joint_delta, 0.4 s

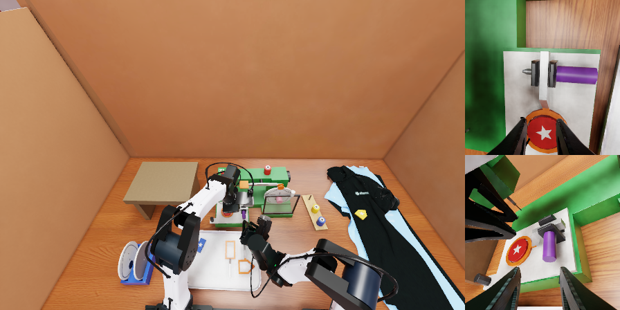R joints 56 103 29 49 33 52, 305 25 97, 89 31 -34, 7 -82 -57, 33. L joints -21 111 84 -49 7 66, 383 80 106, 18 -21 -96, -98 -5 -18, 25. Camera -41 52 863, 70 5 -71, 3 -100 -3

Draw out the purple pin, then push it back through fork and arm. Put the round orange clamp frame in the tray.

R511584524578553510499 L500541531483508499499
